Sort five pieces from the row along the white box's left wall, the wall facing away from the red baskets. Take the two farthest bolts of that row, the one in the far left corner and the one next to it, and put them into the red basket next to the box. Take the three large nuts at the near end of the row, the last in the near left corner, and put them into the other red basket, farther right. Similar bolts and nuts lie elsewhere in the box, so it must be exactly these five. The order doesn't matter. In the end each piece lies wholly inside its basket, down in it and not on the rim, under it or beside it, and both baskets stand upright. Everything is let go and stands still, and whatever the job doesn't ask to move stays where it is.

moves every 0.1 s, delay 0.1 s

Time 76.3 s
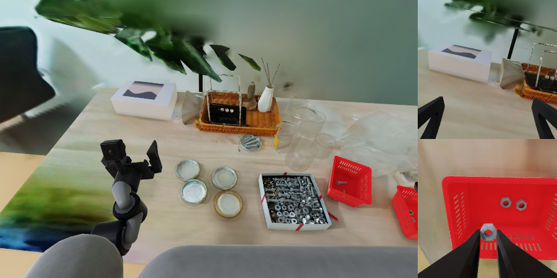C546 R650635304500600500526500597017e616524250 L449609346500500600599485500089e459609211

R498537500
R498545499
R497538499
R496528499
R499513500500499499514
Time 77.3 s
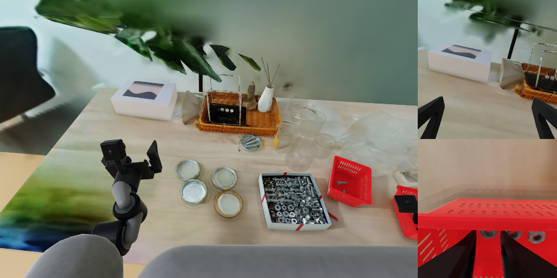C546 R649653305499600500526501597025e617535255 L449609346500500600599485500089e459609211

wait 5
R500488499
R500477499
R500454500
R502438499
R504436499500501500540
R504443499500501500540
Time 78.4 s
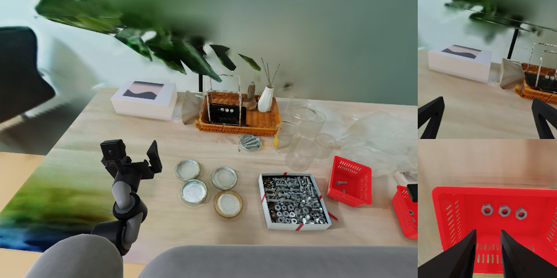C546 R649636306500600500525500597031e616525250 L449609346500500600599485500089e459609211

R499462496499500500540
R496474496500500501532
R496488496499500501521
R496496495499500501509
R496499496
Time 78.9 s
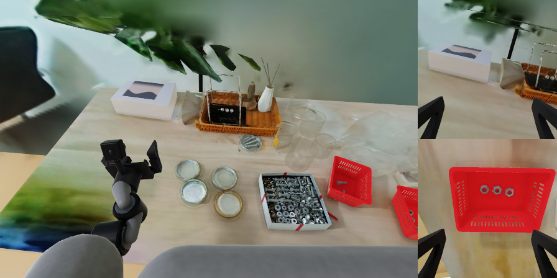C546 R650621306501600501526499597089e614516244 L449609346500500600599485500089e459609211

R496499497
R497499497
R497499497
R498499497
R499499499
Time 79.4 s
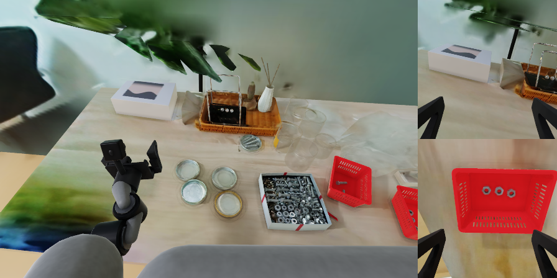C546 R650621305501600500526499597089e614515244 L449609346500500600599485500089e459609211

hold
R498500500
hold
hold
hold
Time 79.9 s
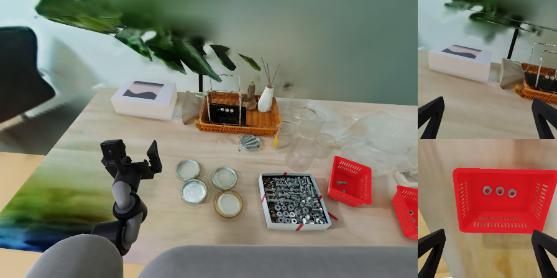C546 R650621305501600500526499597089e614515244 L449609346500500600599485500089e459609211

hold
hold
hold
hold
hold
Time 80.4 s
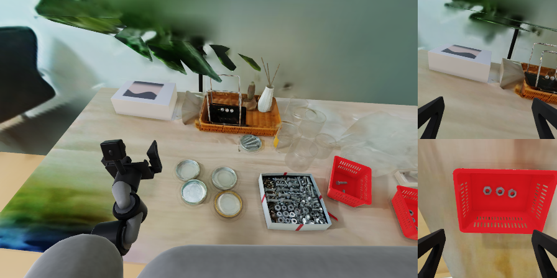C546 R650621305501600500526500597089e614515244 L449609346500500600599485500089e459609211

hold
hold
hold
hold
hold
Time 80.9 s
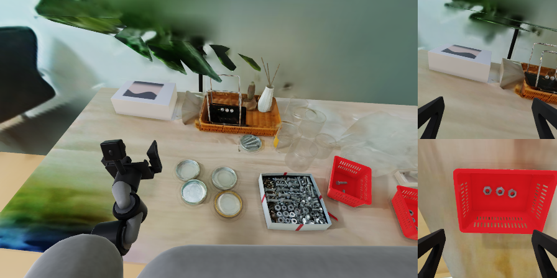C546 R650621305501600500526500597089e614515244 L449609346500500600599485500089e459609211

done
